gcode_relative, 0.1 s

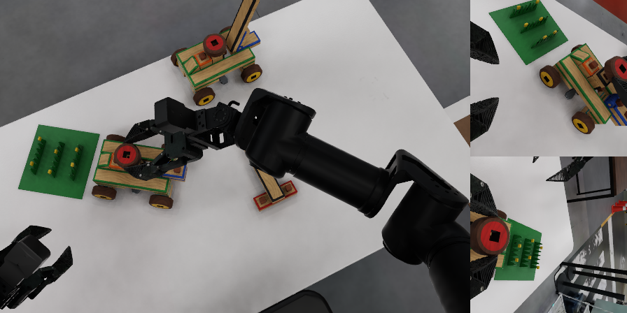R 572 66 133, 30 81 -50, 94 -34 0, 51. L 480 257 101, 43 -39 -81, -88 -37 -29, 46. Camera 221 -8 1004, 28 -13 -95, -43 -90 0

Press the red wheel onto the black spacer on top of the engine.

T1 G91 G1 X-0.1 Y0.4 Z0.0 A0.0 B0.0 C0.0 S10.5
T2 G91 G1 X0.0 Y0.0 Z0.0 A0.0 B0.0 C0.0 S47.3
